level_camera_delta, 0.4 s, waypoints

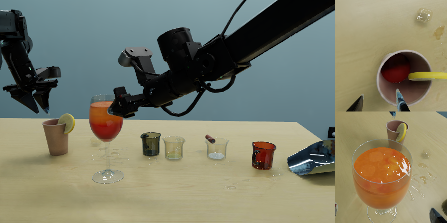R -90 140 640, -75 43 51, 56 1 83, 88. L -357 189 825, 21 94 27, 94 -12 -32, 33. Camera 320, 0 23 97, 100 0 0

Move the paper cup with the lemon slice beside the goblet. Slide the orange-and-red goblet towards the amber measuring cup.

R447528529501500500500 L506549517502500500499
